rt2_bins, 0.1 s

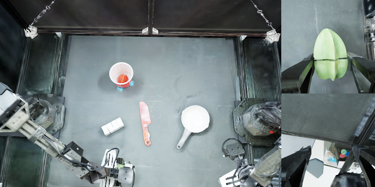R -243 -311 127, -9 -3 -100, 26 -97 1, 65. L -219 95 64, -3 -48 -87, -100 8 -1, 47. Camera -197 14 1028, 30 2 -95, 3 -100 -1

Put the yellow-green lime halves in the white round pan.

0 128 128 128 128 128 128 4 139 112 130 128 128 128 104
